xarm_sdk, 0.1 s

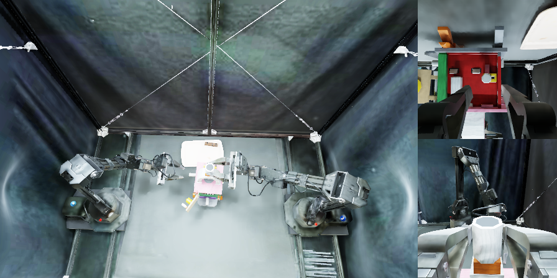R 129 -2 287, 7 100 0, 100 -7 0, 36. L 167 126 110, -6 -94 -35, 100 -7 0, 36. Camera -212 12 1254, 44 -1 -90, 2 -100 2
right.set_servo_cartesian([129.4, -1.8, 287.3, -109.4, -89.9, 15.6])
right.set_gripper_position(466)
left.set_servo_cartesian([166.5, 126.5, 110.4, 179.6, 69.8, 85.7])
left.set_gripper_position(478)

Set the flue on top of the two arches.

right.set_gripper_position(767)
left.set_servo_cartesian([166.4, 126.5, 110.3, 179.8, 69.8, 85.8])
left.set_gripper_position(472)
